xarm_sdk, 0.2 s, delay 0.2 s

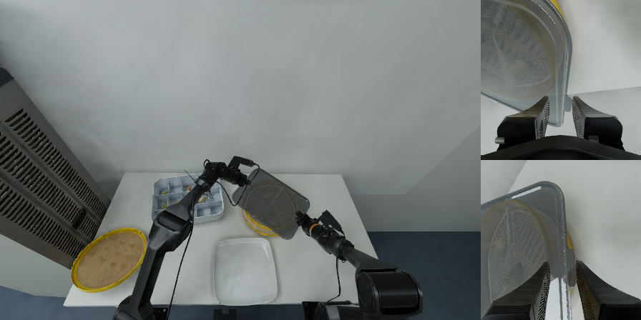R 327 -284 80, 66 6 -75, -54 -66 -53, 27. L 508 -41 123, 35 -51 -79, 57 78 -26, 28. Camera -82 17 897, 68 -4 -73, -3 -100 3
right.set_servo_cartesian([327.2, -284.2, 79.5, -144.6, -23.9, -55.5])
right.set_gripper_position(234)
left.set_servo_cartesian([507.7, -41.2, 123.2, -161.7, 34.2, 154.6])
left.set_gripper_position(236)

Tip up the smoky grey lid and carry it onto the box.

right.set_servo_cartesian([329.1, -282.1, 80.3, -144.1, -24.0, -54.9])
right.set_gripper_position(231)
left.set_servo_cartesian([505.4, -48.0, 133.6, -160.9, 35.0, 154.5])
left.set_gripper_position(235)
